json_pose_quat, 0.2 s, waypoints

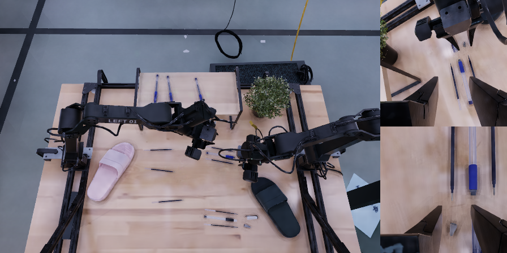R -2 -189 45, 8 41 -91, 99 -17 1, 25. L 34 -68 201, -1 -68 -73, -89 34 -30, 27. Camera -300 20 1051, 41 -1 -91, 0 -100 1
{"right": {"position": [-0.002, -0.189, 0.045], "rotation": [0.135, -0.746, -0.631, -0.166], "gripper": 0.025}, "left": {"position": [0.034, -0.068, 0.201], "rotation": [0.194, 0.486, -0.794, 0.308], "gripper": 0.027}}

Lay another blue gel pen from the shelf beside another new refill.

{"right": {"rotation": [0.135, -0.746, -0.631, -0.165], "gripper": 0.026}, "left": {"position": [0.039, -0.066, 0.200], "rotation": [0.188, 0.482, -0.798, 0.308], "gripper": 0.028}}
